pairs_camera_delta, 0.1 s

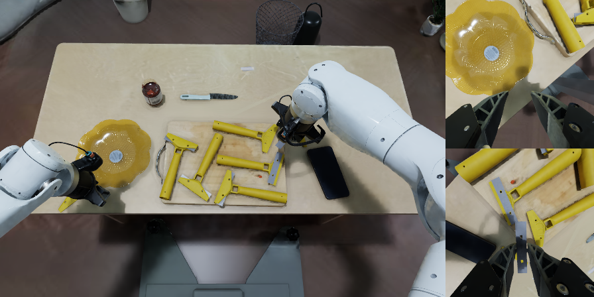R 184 -40 842, -8 34 94, -75 -64 17, 17. L -321 105 792, 12 25 96, 77 59 -25, 39. Camera 851, 2 -38 -93

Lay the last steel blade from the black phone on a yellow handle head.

R: position x=-7 y=+2 z=+3 rotation rx=+0.0 ry=-1.3 rz=-3.2 grip=-4 | L: position x=-31 y=+5 z=+6 rotation rx=-0.4 ry=-0.1 rz=+1.0 grip=-1
